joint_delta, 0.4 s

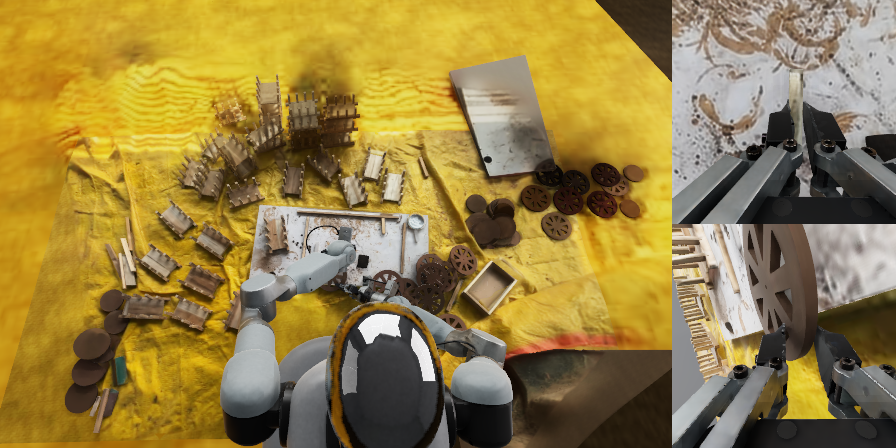R joints -41 67 -42 56 113 -10 -13, 383 48 329, 41 72 -55, -27 -48 -83, 19. L joints 16 -80 54 -49 -89 22 -34, 554 19 341, 41 -7 -91, -18 -98 -1, 9. Camera 52 57 1806, 38 0 -93, 1 -100 0

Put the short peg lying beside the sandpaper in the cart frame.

R486454541642505508603481 L484553473367463537414491
